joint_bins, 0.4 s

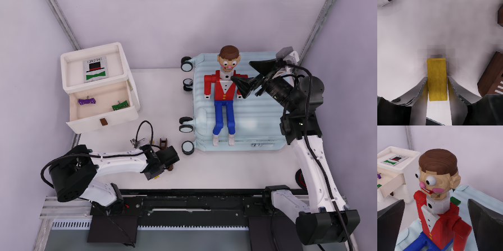R joints 4 58 62 10 -38 9, 314 -173 451, 71 68 20, 69 -72 0, 84. L joints -58 82 36 -45 -30 -89, 149 171 23, 42 27 -87, 52 -85 -1, 23. Camera -198 -24 971, 52 4 -85, 1 -100 -4

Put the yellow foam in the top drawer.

135 122 128 119 136 132 255 127 123 131 120 129 126 0
